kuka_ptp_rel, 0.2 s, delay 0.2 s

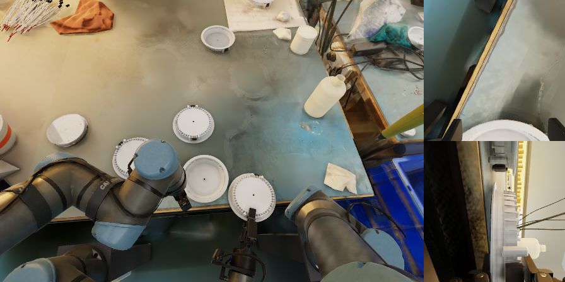R joints 42 -120 -135 -97 63 86, 130 -147 24, 94 -33 -10, 10 -3 99, 34. L joints -122 -80 -139 -51 88 211, 213 90 74, 0 0 -100, 89 45 0, 87. Camera 82 22 731, 41 -8 -91, -8 -100 5

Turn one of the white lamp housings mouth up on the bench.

R: PTP_REL {A1 -0.55, A2 0.63, A3 0.34, A4 -1.61, A5 0.25, A6 0.58}
R: GRIP(0.0)
L: GRIP(87.3)
